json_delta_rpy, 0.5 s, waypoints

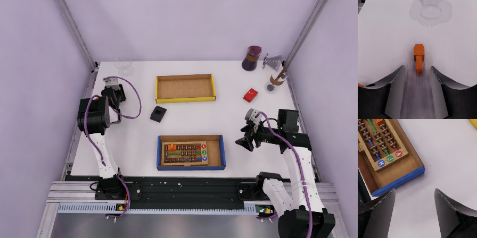R 191 -207 171, 41 78 -47, 88 -47 -1, 58. L 537 383 28, 98 8 -19, 8 -100 -1, 37. Camera -179 25 966, 49 2 -87, 1 -100 -2

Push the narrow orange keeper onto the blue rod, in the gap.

{"right": {"position": {"x": -0.1, "y": 0.1, "z": -0.1}}, "left": {"position": {"x": 10.4, "y": -0.1, "z": -7.8}, "rotation": {"roll": -0.2, "pitch": -1.5, "yaw": 0.0}}}
